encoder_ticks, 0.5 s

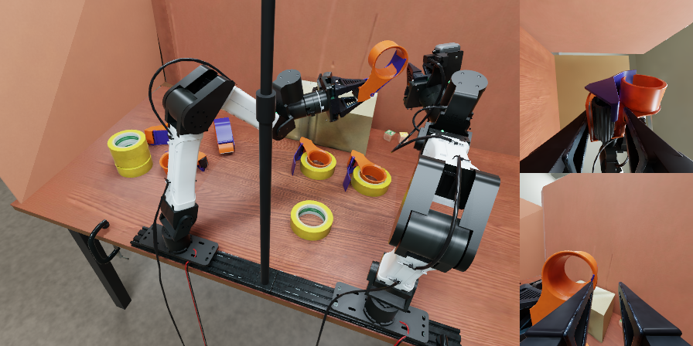R joints -6 70 49 33 -32 0, 397 -211 412, 89 41 19, 40 -91 12, 32. L joints -32 105 62 60 32 -99, 391 -96 340, 41 -88 24, -10 22 97, 41. Camera -396 -123 733, 70 26 -67, 35 -94 0
1983,2839,2610,2424,1689,2045,32,1689,3242,2750,2726,2412,920,41

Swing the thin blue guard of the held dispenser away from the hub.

2069,2926,2938,1760,1887,2066,33,1751,3333,2662,2837,2323,1605,0
